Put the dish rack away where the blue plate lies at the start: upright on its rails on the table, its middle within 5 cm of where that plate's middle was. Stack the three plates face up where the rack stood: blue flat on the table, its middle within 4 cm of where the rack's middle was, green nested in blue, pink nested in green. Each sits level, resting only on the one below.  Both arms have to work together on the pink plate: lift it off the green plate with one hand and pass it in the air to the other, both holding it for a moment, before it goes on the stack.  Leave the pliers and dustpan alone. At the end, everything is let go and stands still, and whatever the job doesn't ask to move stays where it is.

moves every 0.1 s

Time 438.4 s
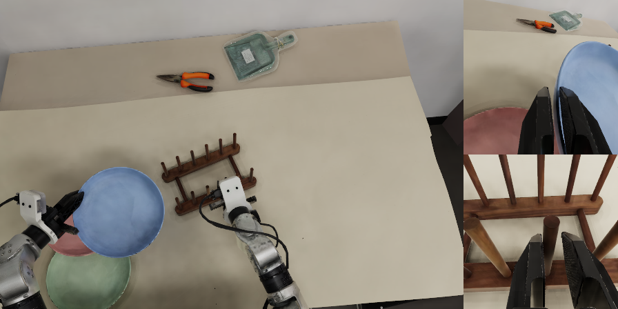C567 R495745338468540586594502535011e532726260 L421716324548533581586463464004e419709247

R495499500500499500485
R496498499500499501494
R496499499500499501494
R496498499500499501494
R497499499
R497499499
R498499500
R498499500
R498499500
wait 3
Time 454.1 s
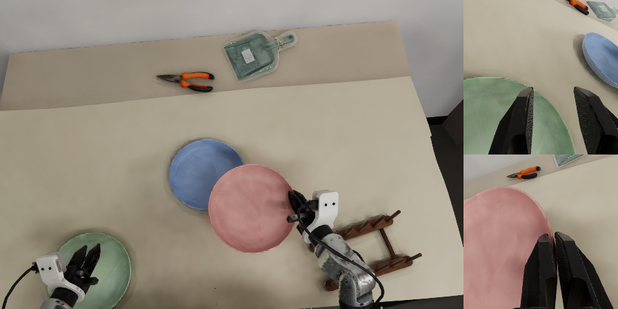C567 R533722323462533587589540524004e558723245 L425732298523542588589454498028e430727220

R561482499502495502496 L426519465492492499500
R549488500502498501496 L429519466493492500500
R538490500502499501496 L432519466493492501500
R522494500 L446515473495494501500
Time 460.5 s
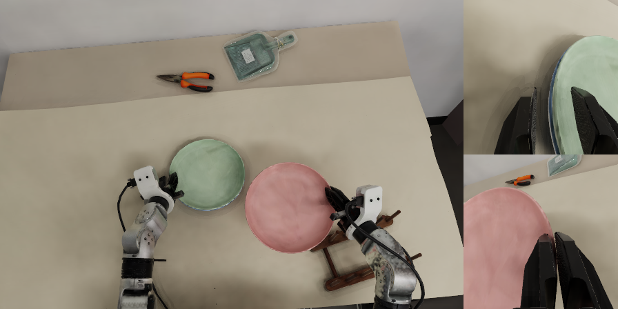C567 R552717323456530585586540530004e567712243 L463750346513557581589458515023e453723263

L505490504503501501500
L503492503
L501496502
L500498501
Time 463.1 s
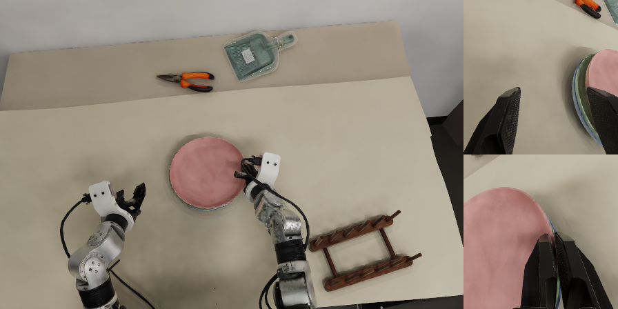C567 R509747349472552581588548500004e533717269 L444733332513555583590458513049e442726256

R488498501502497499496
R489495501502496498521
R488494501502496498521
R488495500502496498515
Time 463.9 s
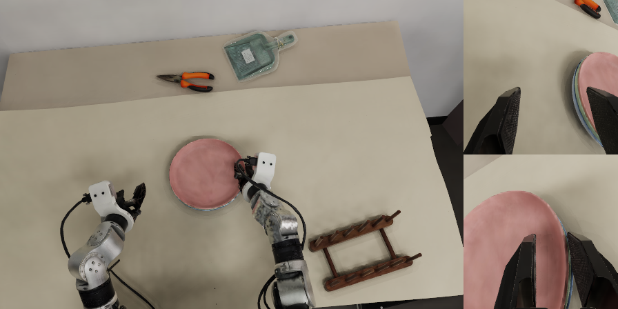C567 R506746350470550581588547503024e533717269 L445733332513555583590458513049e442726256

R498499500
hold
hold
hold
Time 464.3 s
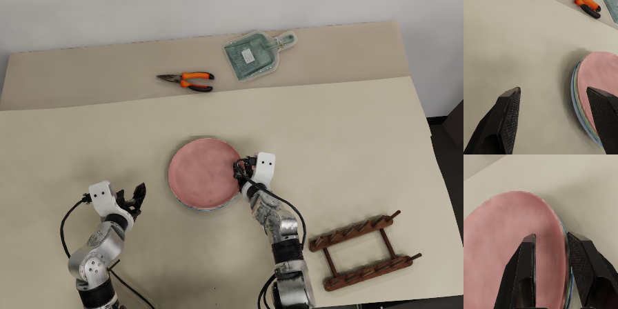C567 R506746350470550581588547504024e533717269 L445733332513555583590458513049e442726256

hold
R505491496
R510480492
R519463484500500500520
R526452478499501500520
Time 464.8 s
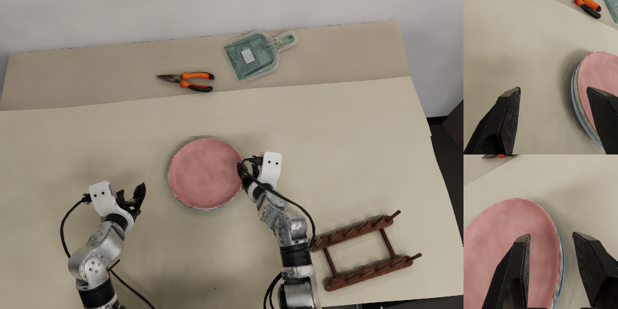C567 R509741347470551581589546504033e536719268 L444733332513555583590458513049e442726256

R522457478500500501511
R515467482
R510484489
R506494495
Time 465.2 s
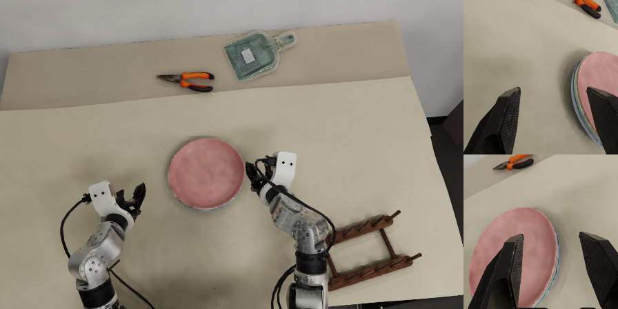C567 R515728342470550581588546505044e540719267 L444733332513555583590458513049e442726256

R505500498
R505502499
R504502499
R504502499
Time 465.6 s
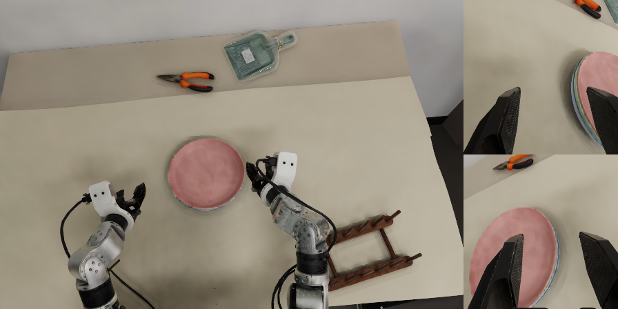C567 R515728341470550581588547504044e540719266 L444733332513555583590458513049e442726256

R503501499
R502500499
hold
hold
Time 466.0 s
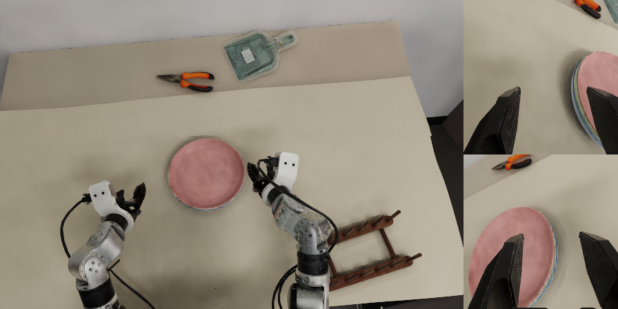C567 R516728341470550581588547504044e540719266 L444733332513555583590458513049e442726256

hold
hold
hold
hold
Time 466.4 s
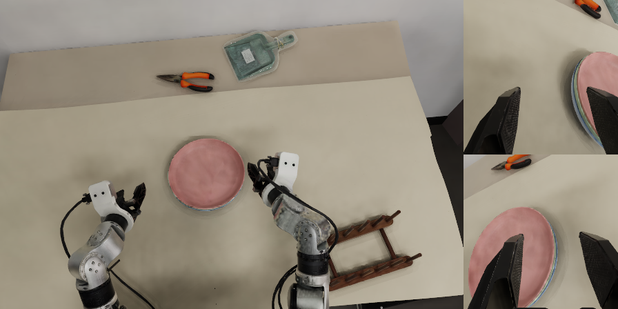C567 R516728341470550581588547504044e540719266 L444733332513555583590458513049e442726256

hold
hold
hold
hold
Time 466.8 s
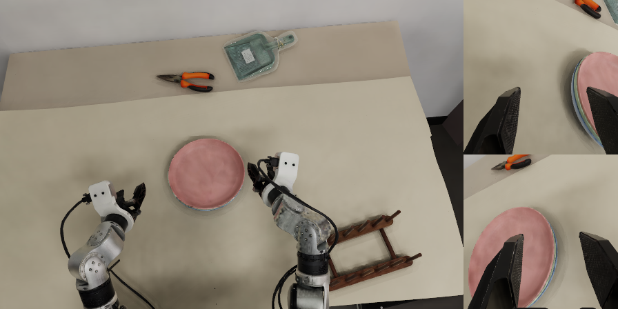C567 R516728341470550581588547504044e540719266 L444733332513555583590458513049e442726256

hold
hold
hold
hold
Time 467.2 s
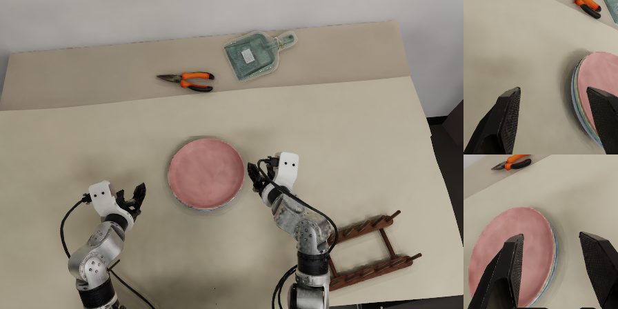C567 R516728341470550581588547504044e540719266 L444733332513555583590458513049e442726256

done
